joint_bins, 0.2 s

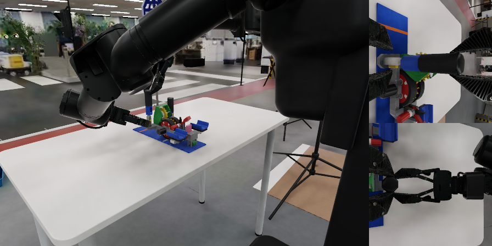R joints -85 -19 82 -81 -37 51 50, 514 70 194, -1 50 -87, 100 1 -1, 27. L joints -57 32 -79 -43 46 -22 -64, 518 88 74, 2 -90 -44, -100 -2 0, 36. Camera -232 644 403, 65 -68 -34, -72 -70 0

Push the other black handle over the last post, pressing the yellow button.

128 128 128 128 128 128 128 0 128 127 128 129 127 128 129 87
